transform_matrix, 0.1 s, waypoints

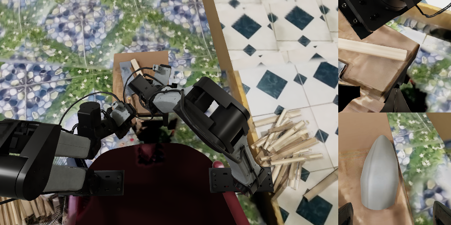R 372 10 57, 65 -15 -74, -20 -98 3, 77. L 235 122 93, 48 -64 -60, -79 -61 1, 0. Camera 51 -1 827, 25 -2 -97, -2 -100 1
right matrix: 0.732 -0.204 0.650 0.372 -0.135 -0.979 -0.155 0.010 0.668 0.026 -0.744 0.057; gripper: 0.077
left matrix: 0.375 -0.790 0.485 0.235 -0.470 -0.612 -0.635 0.122 0.799 0.010 -0.601 0.093; gripper: 0.000

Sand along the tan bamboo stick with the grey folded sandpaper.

right matrix: 0.707 -0.217 0.673 0.378 -0.145 -0.976 -0.162 0.019 0.692 0.017 -0.722 0.057
left matrix: 0.339 -0.819 0.464 0.230 -0.473 -0.574 -0.668 0.115 0.813 0.007 -0.582 0.092
